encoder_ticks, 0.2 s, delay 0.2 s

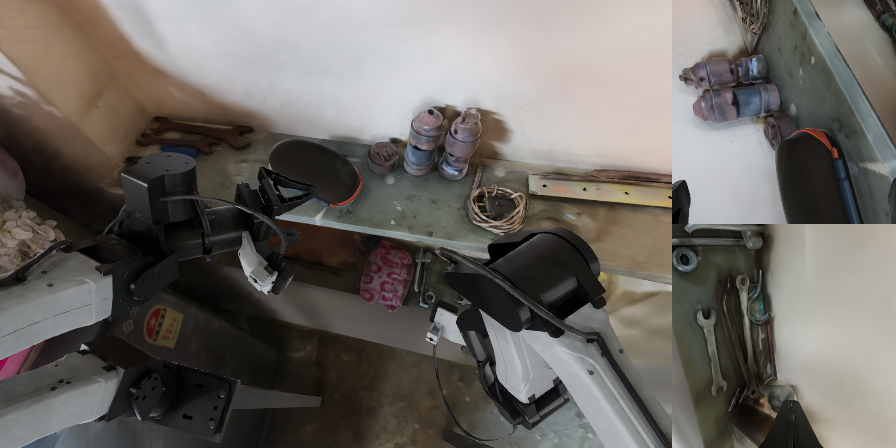R joints 44 162 32 81 28 -56, 272 -158 267, 73 6 -68, 68 -4 73, 0. L joints -12 65 18 13 33 109, 272 158 562, 56 -68 -48, -32 35 -88, 98. Camera 57 -1 1013, 41 20 -89, 23 -97 -11
2546,3896,2410,2965,2361,1416,0,1911,2793,2255,2192,2424,3293,98

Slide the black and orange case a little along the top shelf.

done
